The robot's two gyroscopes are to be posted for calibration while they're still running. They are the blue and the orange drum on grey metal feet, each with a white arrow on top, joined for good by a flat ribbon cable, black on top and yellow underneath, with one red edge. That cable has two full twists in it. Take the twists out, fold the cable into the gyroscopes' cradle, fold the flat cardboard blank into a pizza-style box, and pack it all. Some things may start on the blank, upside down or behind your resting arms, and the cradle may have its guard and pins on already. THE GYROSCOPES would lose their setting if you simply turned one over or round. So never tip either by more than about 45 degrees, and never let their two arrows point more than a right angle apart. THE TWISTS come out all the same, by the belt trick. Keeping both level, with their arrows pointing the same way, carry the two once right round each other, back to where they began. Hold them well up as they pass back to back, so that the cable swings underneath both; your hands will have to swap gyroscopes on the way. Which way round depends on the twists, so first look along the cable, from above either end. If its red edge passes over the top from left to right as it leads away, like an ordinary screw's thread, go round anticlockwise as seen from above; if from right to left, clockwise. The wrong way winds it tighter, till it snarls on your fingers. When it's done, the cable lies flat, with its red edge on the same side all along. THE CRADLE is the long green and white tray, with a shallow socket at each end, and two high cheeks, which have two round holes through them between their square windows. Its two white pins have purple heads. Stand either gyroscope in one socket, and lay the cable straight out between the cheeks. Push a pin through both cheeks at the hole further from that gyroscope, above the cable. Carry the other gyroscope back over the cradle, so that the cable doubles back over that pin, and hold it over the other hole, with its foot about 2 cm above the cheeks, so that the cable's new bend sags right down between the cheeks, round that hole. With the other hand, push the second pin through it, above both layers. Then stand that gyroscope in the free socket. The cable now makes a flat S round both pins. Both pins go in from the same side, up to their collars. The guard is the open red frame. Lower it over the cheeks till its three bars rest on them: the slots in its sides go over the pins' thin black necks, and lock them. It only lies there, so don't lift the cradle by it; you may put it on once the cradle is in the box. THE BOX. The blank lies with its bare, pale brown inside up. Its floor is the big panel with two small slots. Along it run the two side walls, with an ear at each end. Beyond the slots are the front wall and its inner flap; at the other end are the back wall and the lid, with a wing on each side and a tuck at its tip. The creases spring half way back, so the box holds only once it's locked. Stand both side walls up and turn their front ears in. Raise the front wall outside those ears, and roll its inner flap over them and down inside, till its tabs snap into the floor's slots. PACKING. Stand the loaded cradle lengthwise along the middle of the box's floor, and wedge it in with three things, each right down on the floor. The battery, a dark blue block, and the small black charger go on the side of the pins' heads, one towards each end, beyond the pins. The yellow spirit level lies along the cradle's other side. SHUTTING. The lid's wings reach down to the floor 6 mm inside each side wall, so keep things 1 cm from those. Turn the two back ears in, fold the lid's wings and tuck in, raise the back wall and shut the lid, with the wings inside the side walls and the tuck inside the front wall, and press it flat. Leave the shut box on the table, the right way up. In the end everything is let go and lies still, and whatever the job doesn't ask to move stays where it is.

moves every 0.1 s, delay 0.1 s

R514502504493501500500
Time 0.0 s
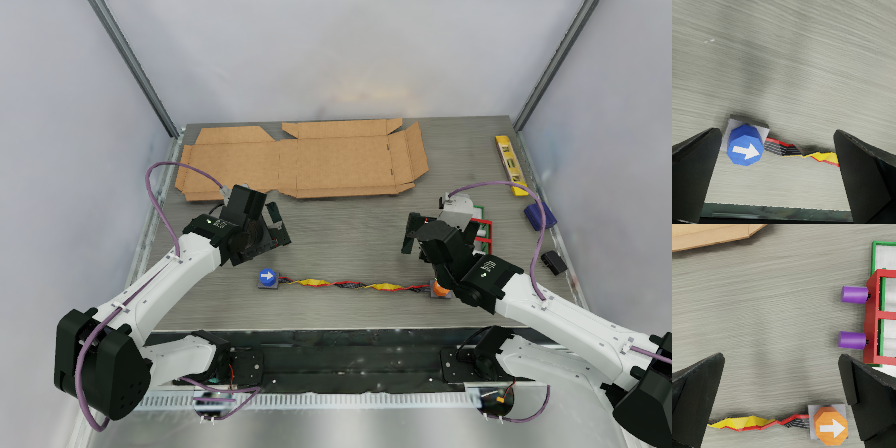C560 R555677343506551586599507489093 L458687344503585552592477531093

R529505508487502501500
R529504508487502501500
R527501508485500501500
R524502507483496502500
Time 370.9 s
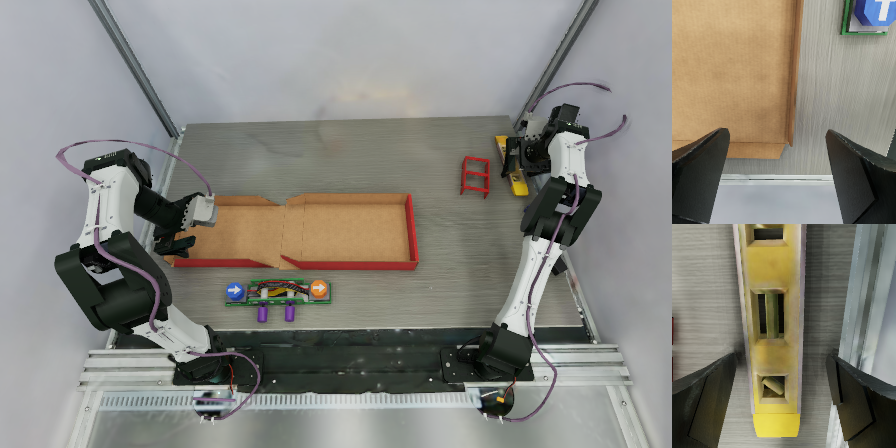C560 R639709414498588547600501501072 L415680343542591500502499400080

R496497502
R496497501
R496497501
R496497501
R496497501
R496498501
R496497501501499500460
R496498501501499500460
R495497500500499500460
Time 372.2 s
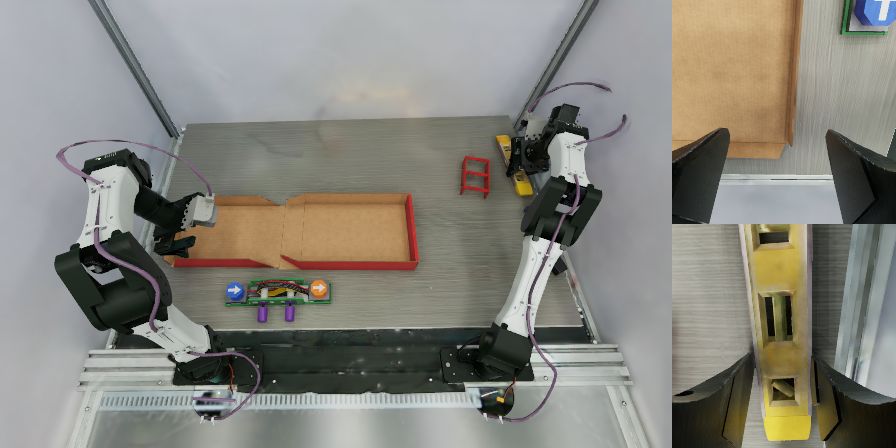C560 R639709415499587549600500501043 L415680343542591500502499400080

R494497498
R494483498501499500490
R494468497503499499490
R492450489501499500490
R490431482500500501490
R481423480502496499490
R484430489505496498490
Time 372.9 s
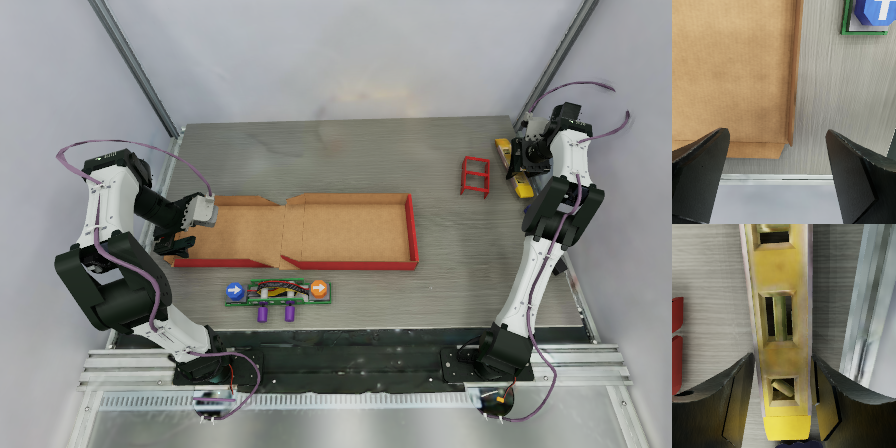C560 R636703410496590543600503501043 L415680343542591500502499400080

R476433487507492497490
R468449491508488496490
R456466489507483497490
R456471496509483496490
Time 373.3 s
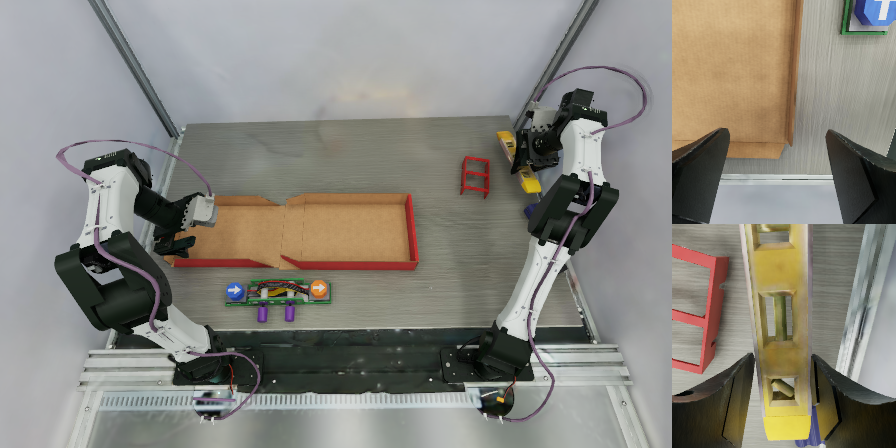C560 R626691401492591541599504511043 L415680343542591500502499400080

R457471504512481495490
R460470506514481495490
R463470506514482495490
R461470504513481495490
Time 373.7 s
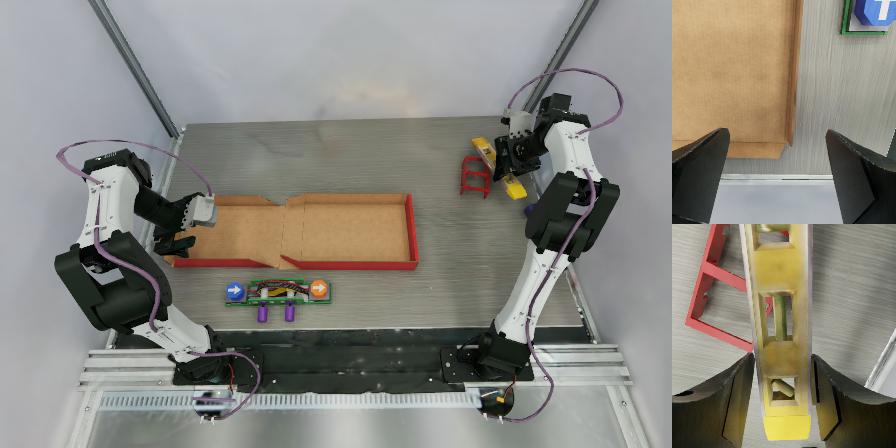C560 R615691398486590541596503526043 L415680343542591500502499400080

R459470505513481495490
R459472504513481496490
R457474502512481497490
R456475501512481497490
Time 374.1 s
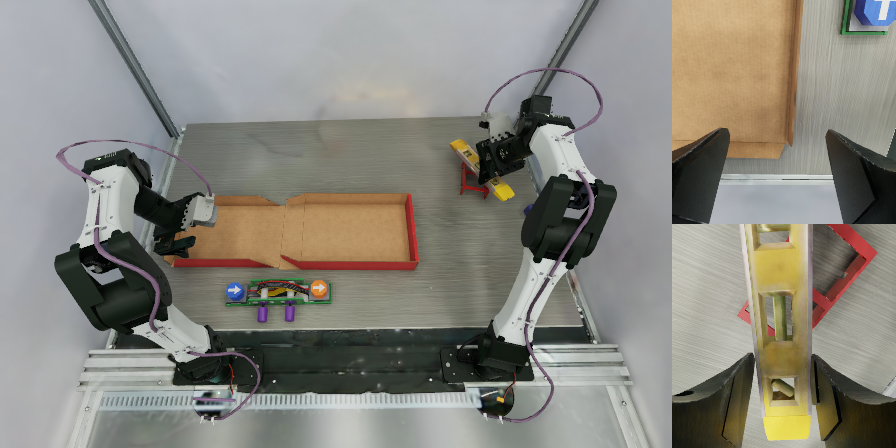C560 R602688395480589541590500543043 L415680343542591500502499400080

R459475501512482497490
R457476500512481497490
R456476500512481498490
R458478500512482498490
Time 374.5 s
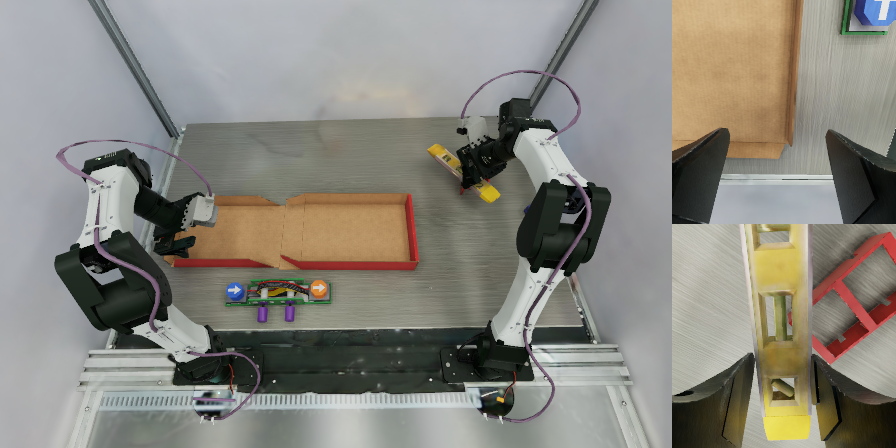C560 R588687391474588539580497560043 L415680343542591500502499400080

R456479500511481498490
R455480499511481498490
R457481500511482499490
R456482498511481499490
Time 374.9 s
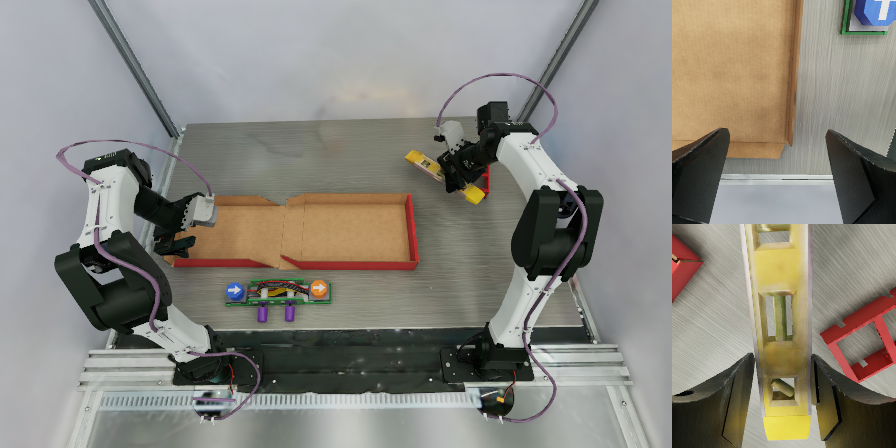C560 R576687389469588537569494572043 L415680343542591500502499400080

R455482497511481499490
R457482498511482499490
R454483497511481500490
R453484497511481500490
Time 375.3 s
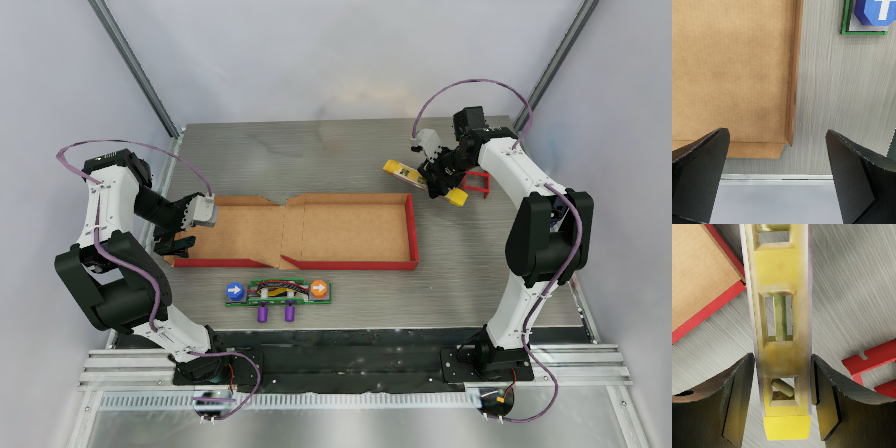C560 R564687385465588533555491583043 L415680343542591500502499400080

R456485498510482500490
R454485497510482501490
R453485497510482501490
R456486497509483501490
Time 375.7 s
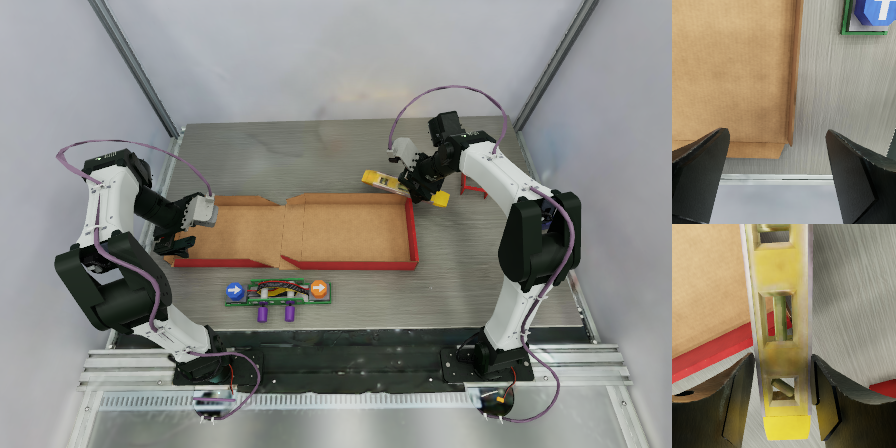C560 R551687382460587528539488591043 L415680343542591500502499400080

R454487495509482501490
R454488496509482501490
R456488497509483501490
R467489501508487502490
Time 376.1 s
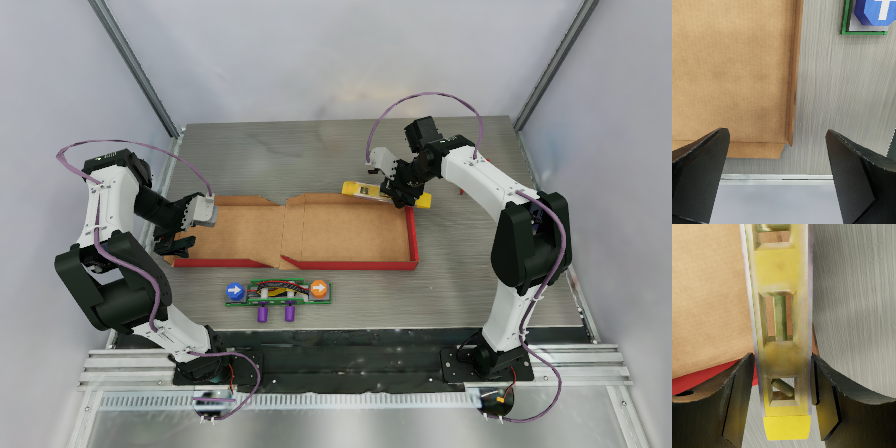C560 R538687378457587523522485596043 L415680343542591500502499400080

R472489504507489502490
R475490506507491502490
R474490506507491502490
R473491506506491502490
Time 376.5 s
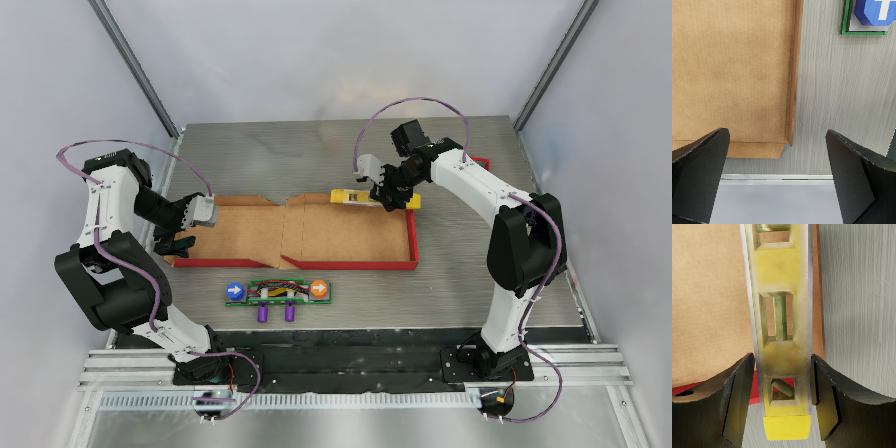C560 R533687376455587521513483598043 L415680343542591500502499400080

R475492507505492502490
R479493508505494502490
R482493507504495502490
R483494505504495502490
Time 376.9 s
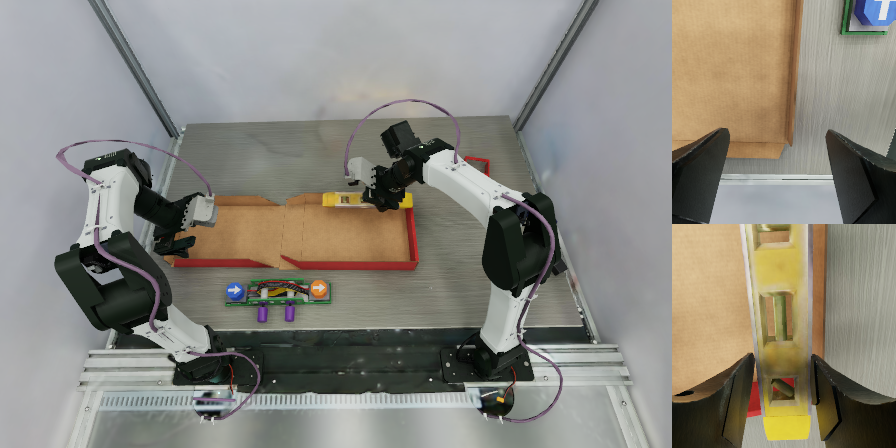C560 R528687375454587520508481598043 L415680343542591500502499400080

R482494505504494502490
R483494505504495502490
R485493506504496502490
R488493507503497502490
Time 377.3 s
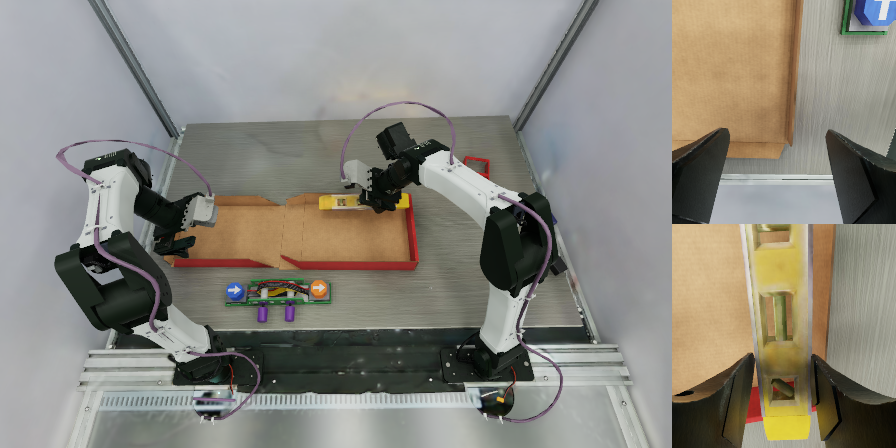C560 R526687374454587519504481598043 L415680343542591500502499400080

R489492508503498502490
R490492508503498502490
R491493507503498502490
R492494506503499502490
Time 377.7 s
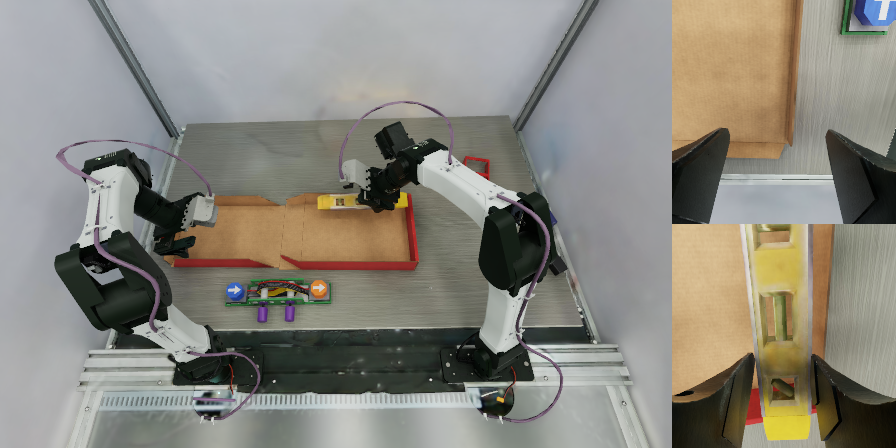C560 R525687375454587519503480598043 L415680343542591500502499400080

R491494506503499502490
R491494506503499502490
R491494506503499502490
R491494506503499502490
R492494506503499502490
R492494506503499502490
R494494506502499502490
R495495506502499502490
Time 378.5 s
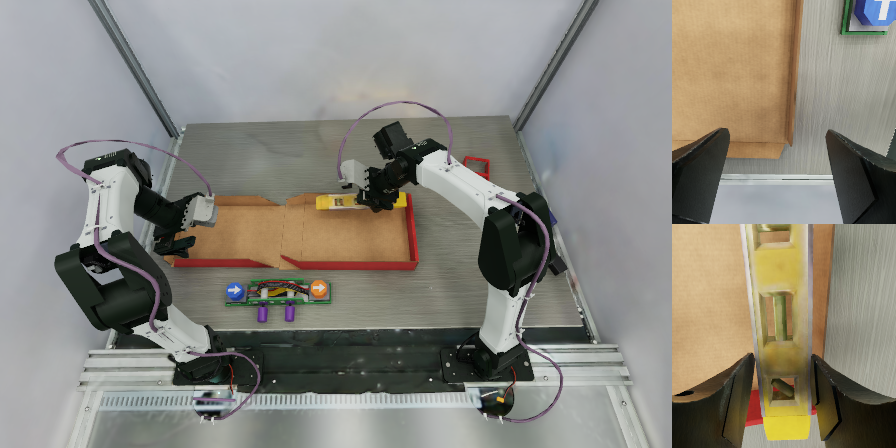C560 R524686375453586519503480598043 L415680343542591500502499400080

R495496506
R496497505
R496497505
R496497505
R496497505
R496497504
R496496504
R496496504
R496496504
R496496504
R496496504
R496497504
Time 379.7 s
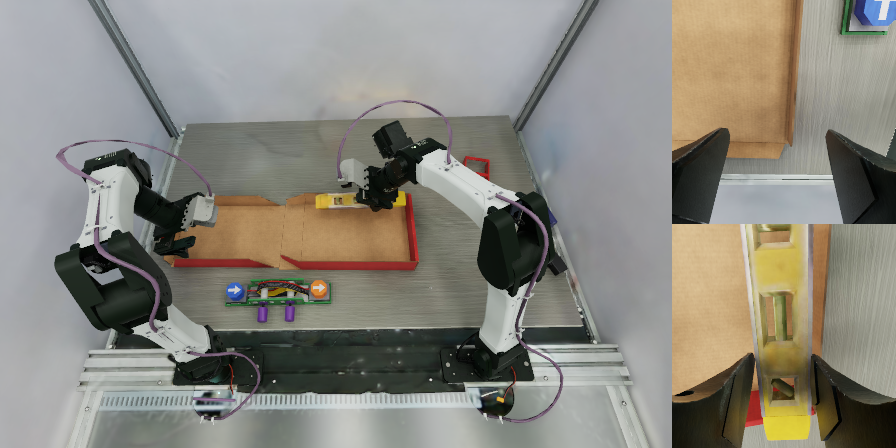C560 R524686376453586520503479598043 L415680343542591500502499400080

R497498503
R498499503
R499500502
R499500502
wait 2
R501515501
R502529501501501500490
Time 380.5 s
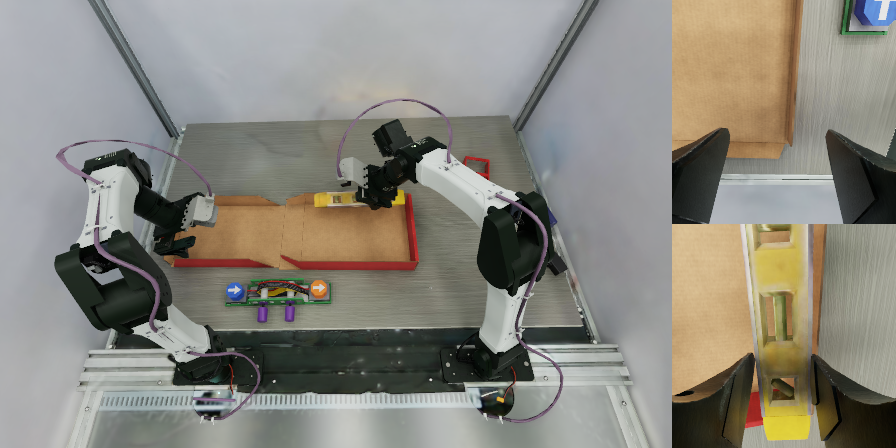C560 R523685376452585520502478598043 L415680343542591500502499400080

R504538500
R505542498
R504535501
R503528502
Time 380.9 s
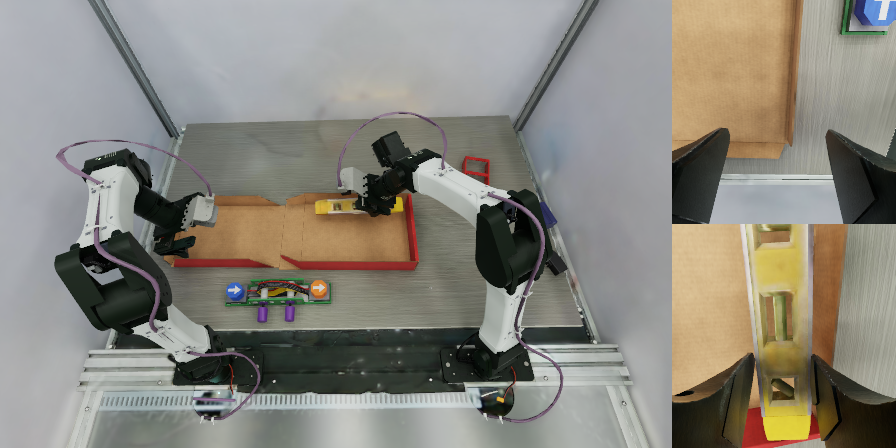C560 R523696376452586520502479598043 L415680343542591500502499400080

R503520502
R503517501
R504517500
R505518498
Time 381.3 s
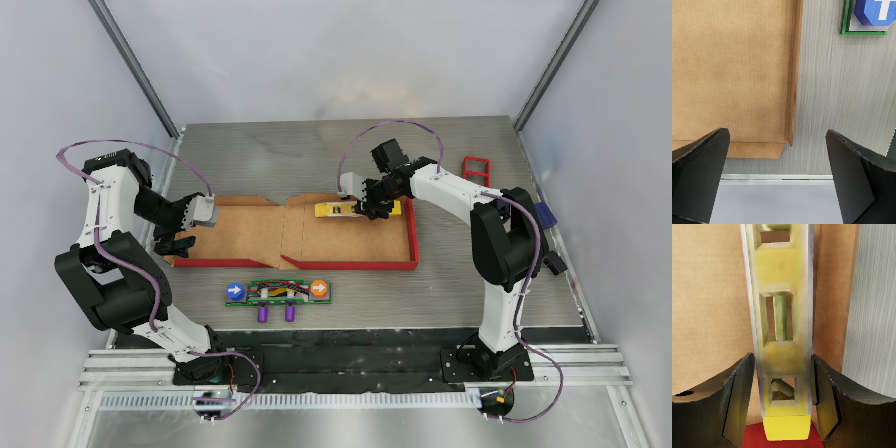C560 R523699377451584522502477597043 L415680343542591500502499400080

R506520496
R506519496
R506518497
R505518497
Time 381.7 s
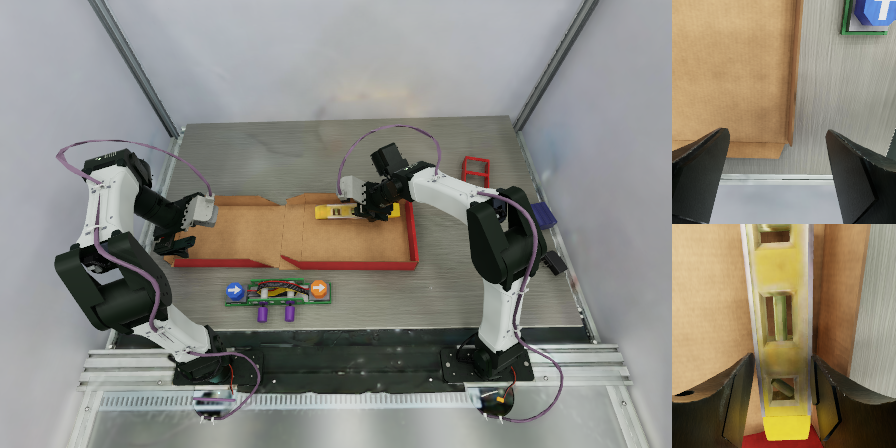C560 R523703377451584522502477597043 L415680343542591500502499400080

R506515497
R506513496
R506510496
R506509495
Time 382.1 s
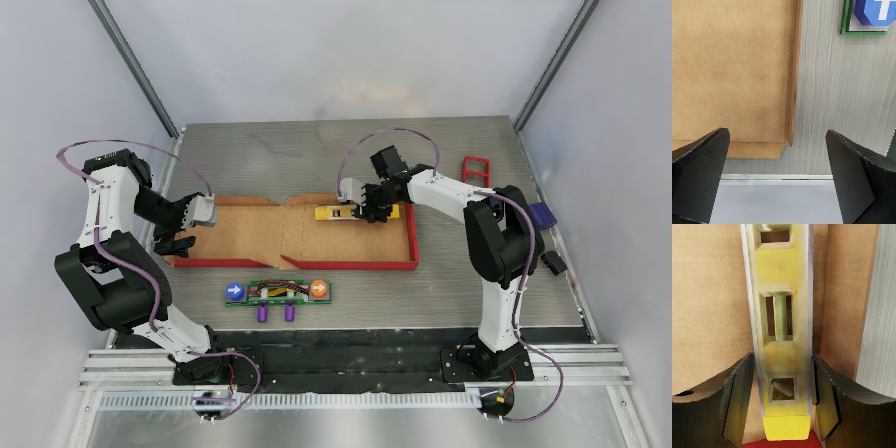C560 R523704377451584522503476597043 L415680343542591500502499400080

R506509495
R507509495498502499490
R507509495498502498490
R507509494498502498490
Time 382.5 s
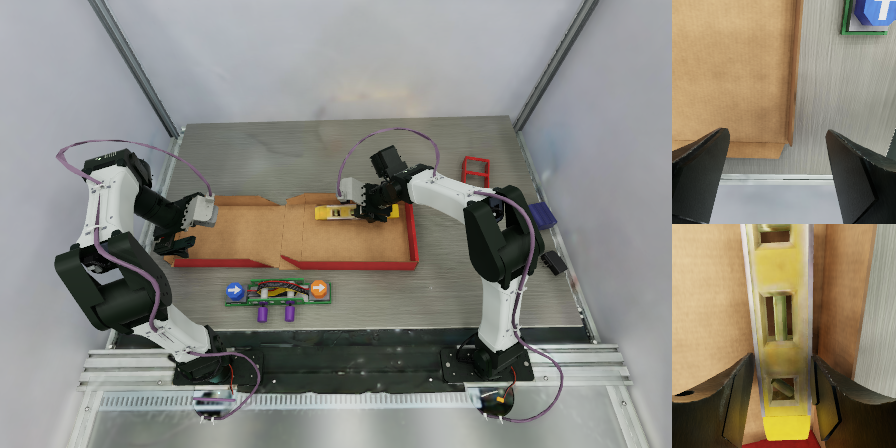C560 R522704378451584522503476597043 L415680343542591500502499400080

R506509494498502498490
R507509495498502498490
R507508495498502498490
R507508495498502498490
R507508495498502498490
R507508494498502498490
R507508494498502498490
R506507495498502498490
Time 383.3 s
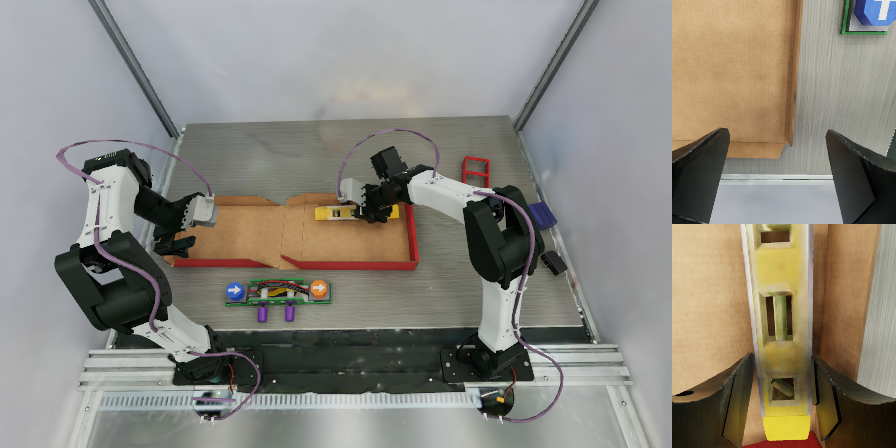C560 R523705377451584522502477597043 L415680343542591500502499400080

R505505497
R505504498
R505504498
R505504498
R505504498
R505504498
R505504498
R504503498
R503502499
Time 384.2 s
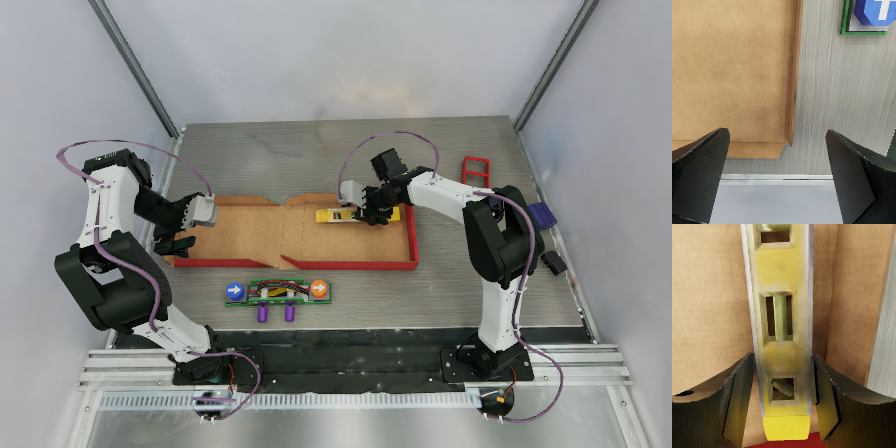C560 R523706376452585521502478597043 L415680343542591500502499400080

R502500500
R502500500
hold
R502500502
R502499505
R501499507
R500499508
R500498508
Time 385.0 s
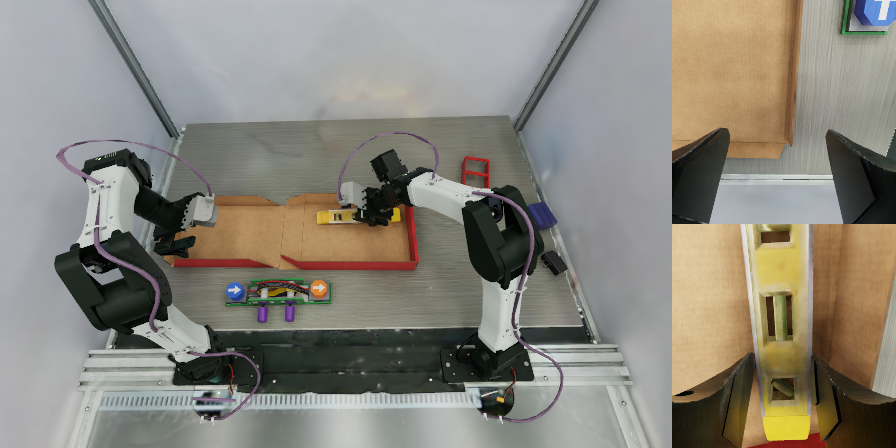C560 R524707376452585520502478598043 L415680343542591500502499400080

R500497507
R501497506500500500514
R501497505500500500509
R501497505500500500509
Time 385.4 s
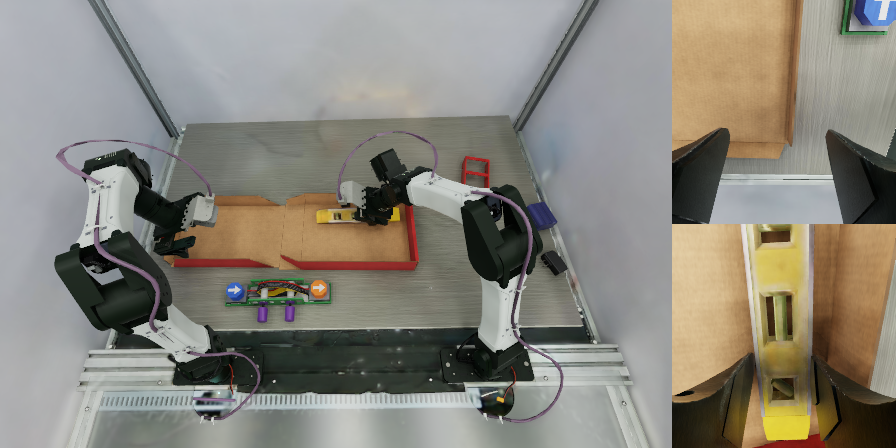C560 R523707377452585521502478597052 L415680343542591500502499400080

R501498504
R501499504
R502499504
R502499504
R502498504
R502475501
R502451498
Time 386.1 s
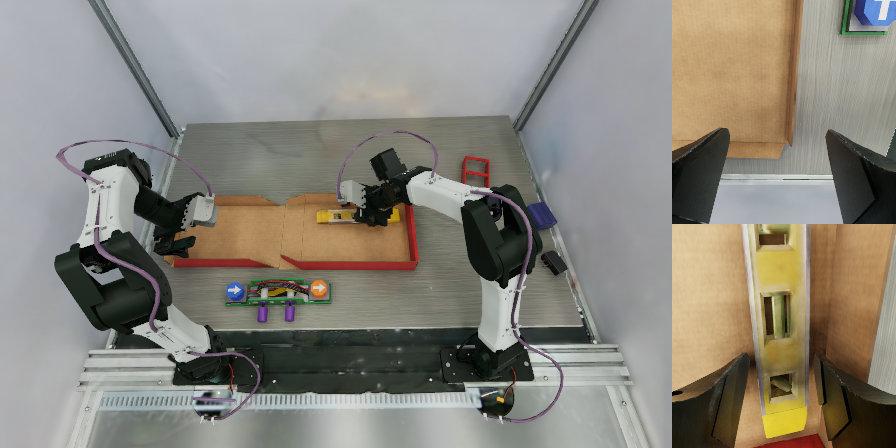C560 R523706377452585521502478597052 L415680343542591500502499400080

R507431496
R514419492500501500500
R530433491499506500500
R544455490497510500500
